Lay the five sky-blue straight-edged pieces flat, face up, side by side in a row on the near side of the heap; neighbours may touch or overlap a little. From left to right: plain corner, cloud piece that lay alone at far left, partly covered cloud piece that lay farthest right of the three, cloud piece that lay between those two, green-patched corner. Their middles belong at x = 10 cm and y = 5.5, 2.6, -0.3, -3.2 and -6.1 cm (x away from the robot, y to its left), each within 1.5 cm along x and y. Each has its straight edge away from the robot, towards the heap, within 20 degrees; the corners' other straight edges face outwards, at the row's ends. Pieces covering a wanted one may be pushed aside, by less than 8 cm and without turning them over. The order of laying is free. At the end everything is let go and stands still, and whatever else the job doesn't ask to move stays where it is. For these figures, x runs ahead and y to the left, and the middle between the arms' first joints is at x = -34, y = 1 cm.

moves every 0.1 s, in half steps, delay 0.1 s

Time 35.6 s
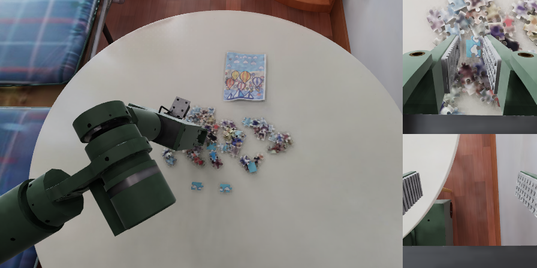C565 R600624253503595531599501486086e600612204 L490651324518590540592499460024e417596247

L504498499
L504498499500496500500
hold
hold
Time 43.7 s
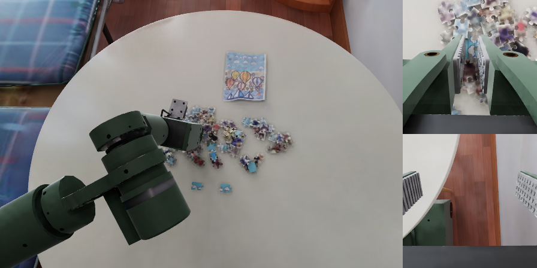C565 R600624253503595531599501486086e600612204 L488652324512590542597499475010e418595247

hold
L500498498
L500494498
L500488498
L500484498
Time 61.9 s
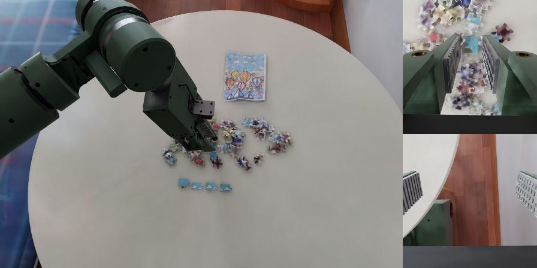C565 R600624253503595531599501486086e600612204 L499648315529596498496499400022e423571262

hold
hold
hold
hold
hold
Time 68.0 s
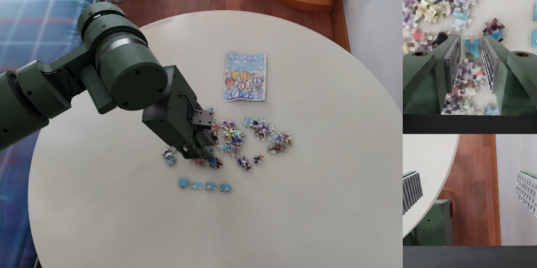C565 R600624253503595531599501486086e600612204 L498651312529596496491499400022e416572266

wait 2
L502502498500496500500
L503504496
L500506498500498500493
L500504500500498500493
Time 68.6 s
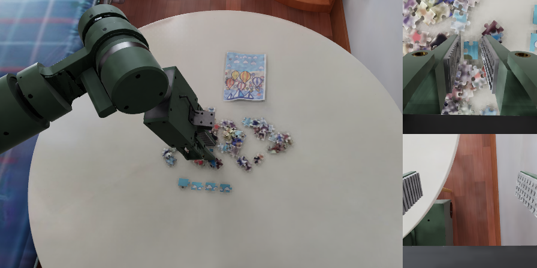C565 R600624253503595531599501486086e600612204 L498651311529596497493499400021e416572265

L500504500500500500494
L500504500
L500504500500500500495
L500502500500500500495
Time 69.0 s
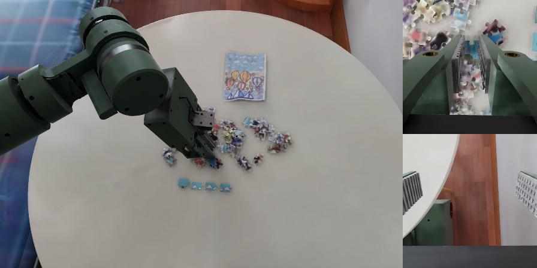C565 R600624253503595531599501486086e600612204 L498652312529596497493499400013e416572265

hold
hold
L498498500
L498492500
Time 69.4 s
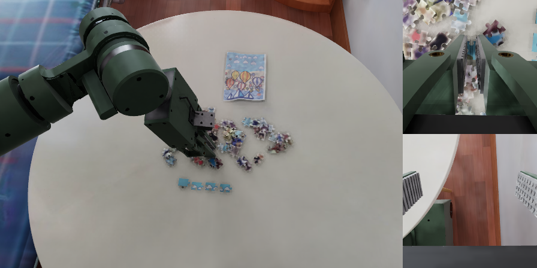C565 R600624253503595531599501486086e600612204 L498652312529596497493499400008e416572265

L500488498
L502488498
L503482496
L503476492
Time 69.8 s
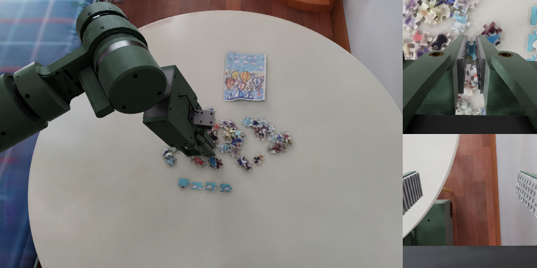C565 R600624253503595531599501486086e600612204 L499650311529596497493499400008e416572266

L501486496
hold
hold
hold
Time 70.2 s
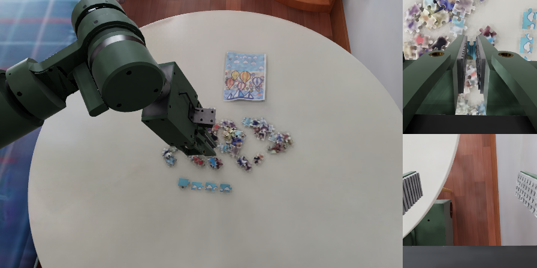C565 R600624253503595531599501486086e600612204 L499647310529596497493499400008e416572266

L502500498500498500500e500502500
L503502494498492500500e502502498
L506502491496486501500e505502497
L510502488493480503500e509498495
L513502482491476503500e509500495
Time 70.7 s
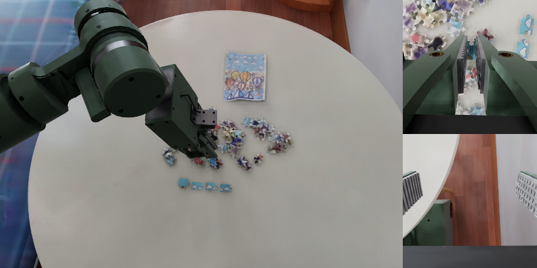C565 R600624253503595531599501486086e600612204 L500647308528596497504496400008e417572265

L514502478491472503500e509502494
L516502477491468503500e509504494
L519502475489466502500e512502492
L519502473489464504500e514502492
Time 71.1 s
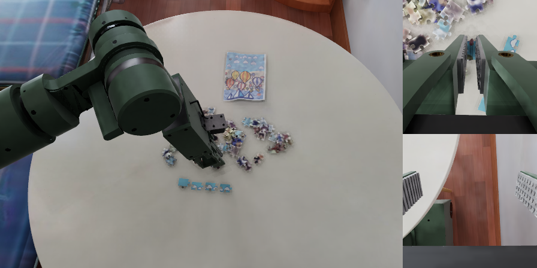C565 R600624253503595531599501486086e600612204 L503648304527596497525490404008e419573264

L519502471489462504500e514502492
L519502473489462502500e512504492
L517502473489464502500e512504492
L517500473491464503500e512502492
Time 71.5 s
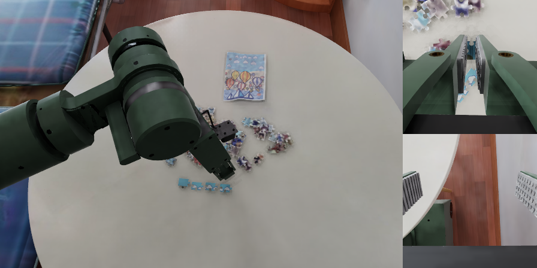C565 R600624253503595531599501486086e600612204 L507648298526597496553483417008e422573262

L516500477491466503500e512500492
L514500478491472503500e514498492
L514500480493474503500e511500494
L511500484496478501500e507500495
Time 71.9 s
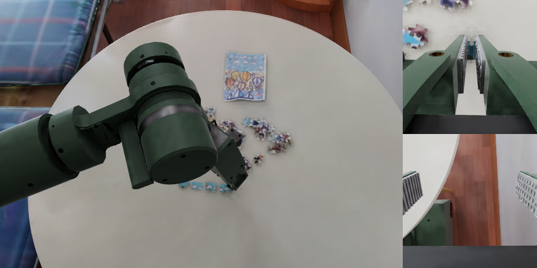C565 R600624253503595531599501486086e600612204 L511648293525597496572479434008e424573261

L508500489498486502500e503502496
L505500495498492502500e505500497
Le500502500
hold
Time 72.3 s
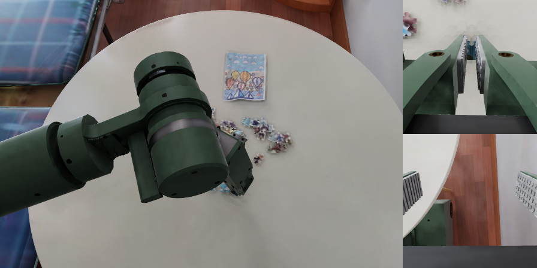C565 R600624253503595531599501486086e600612204 L512648291524597496578478441008e425573260

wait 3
L500500500490454500500
L500500500477408502500
L500502498475400504500
L500500498475400504500
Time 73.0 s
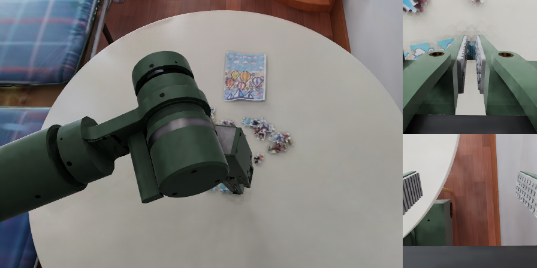C565 R600624253503595531599501486086e600612204 L512648292524597497596476486008e426575258

L500500498475400502500
L503500496475400502500
L503502496475400504500
L500500498475400504500
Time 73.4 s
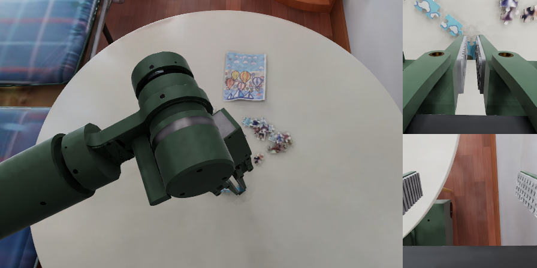C565 R600624253503595531599501486086e600612204 L512648292524597498568485572008e429577254

L500500498475400502500e500502498
L502500498475400502500e498502500
L500506502487448502500
L502510498
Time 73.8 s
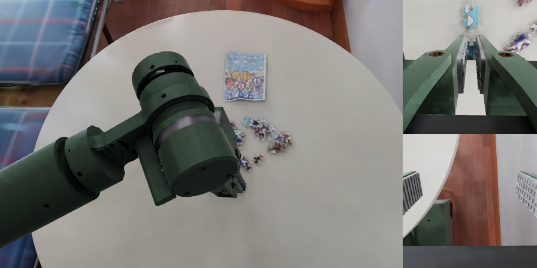C565 R600624253503595531599501486086e600612204 L512648292524597498512499599008e430578252

L500512500
L500508500
L498506500
L500508500e490498510
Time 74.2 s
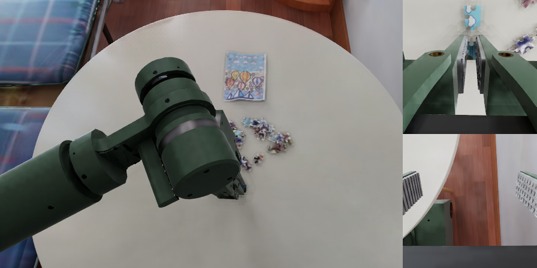C565 R600624253503595531599501486086e600612204 L512650292524597498511500599008e430578252

L500504498500500500516e490496512
L498500502500500500516
L500498502500500500513
hold
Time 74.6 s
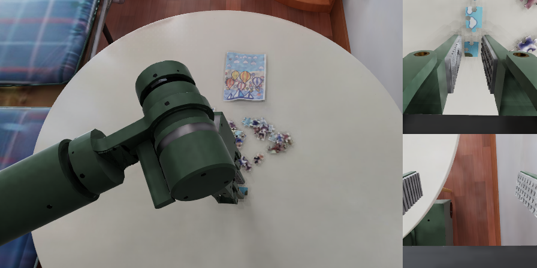C565 R600624253503595531599501486086e600612204 L512651292524597497511500599021e429578254

L500494500
L500490500
L500484500500500500519
L500480500500500500519
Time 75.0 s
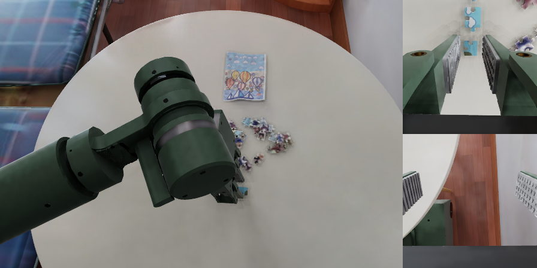C565 R600624253503595531599501486086e600612204 L512649292524597498511500599025e429578254

L502488500500500500514
hold
hold
hold
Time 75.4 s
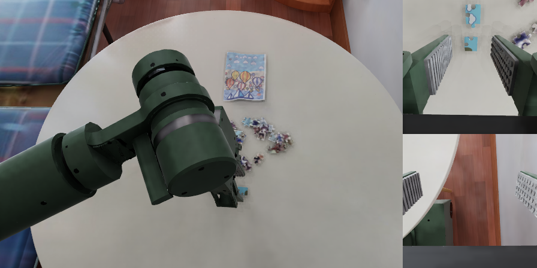C565 R600624253503595531599501486086e600612204 L512647292524597497511500599040e429577254

L494494501e494504501
L477482504e482510507
L456470506498498500500e467518512
L439460509e457524515
L425456509e451526514
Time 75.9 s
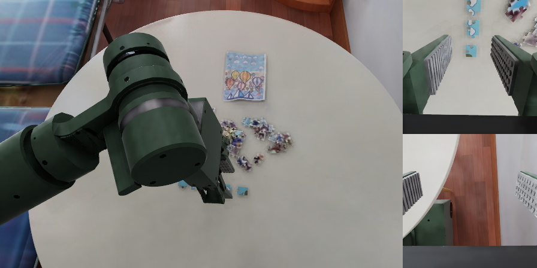C565 R600624253503595531599501486086e600612204 L505642293524597497511501599040e424579256

L420456506e449528513
L422460504e451522512
L434470504e460516509
L461482503502502500500e475510504
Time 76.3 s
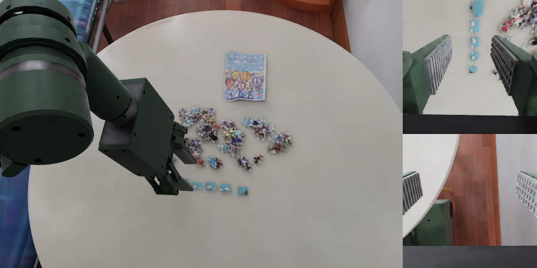C565 R600624253503595531599501486086e600612204 L488632294524597497511501599040e415584259

L486494500e492506501
hold
hold
hold
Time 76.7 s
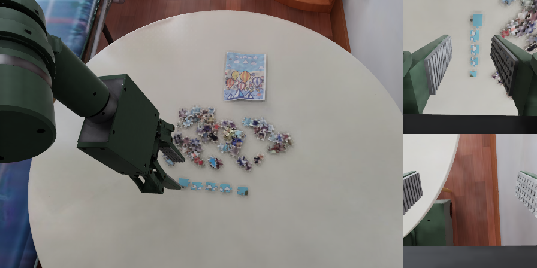C565 R600624253503595531599501486086e600612204 L484631294524597497512500599040e412585259

hold
hold
hold
hold
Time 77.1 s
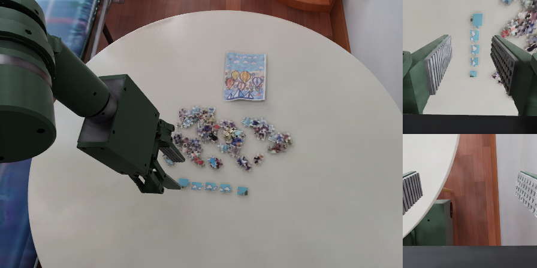C565 R600624253503595531599501486086e600612204 L484631294524597497512500599040e412585259

hold
hold
hold
hold
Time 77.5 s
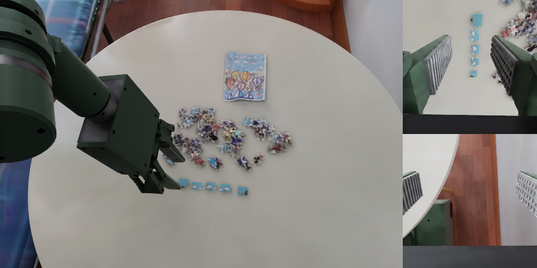C565 R600624253503595531599501486086e600612204 L484631294524597497512500599040e412585259

hold
hold
hold
hold
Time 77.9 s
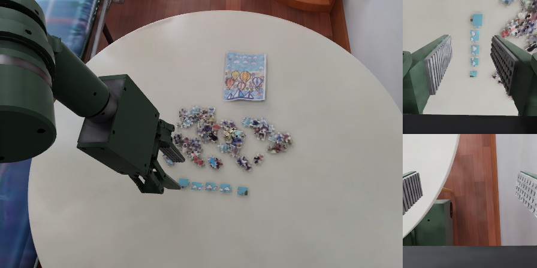C565 R600624253503595531599501486086e600612204 L484631294524597497512500599040e412585259

done
